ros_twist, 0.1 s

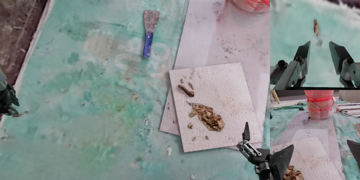R 417 -216 193, 95 14 -26, 15 -99 0, 88. L 286 535 46, 1 1 -100, 92 39 1, 31. Camera 93 59 1028, 36 11 -93, 30 -96 0

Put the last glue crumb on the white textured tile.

right_twist: {linear: {x: 0.000, y: 0.000, z: 0.000}, angular: {x: 0.00, y: 0.00, z: 0.00}}
right_gripper: {position: 0.088}
left_twist: {linear: {x: -0.021, y: 0.013, z: -0.020}, angular: {x: -0.05, y: 0.08, z: 0.11}}
left_gripper: {position: 0.033}
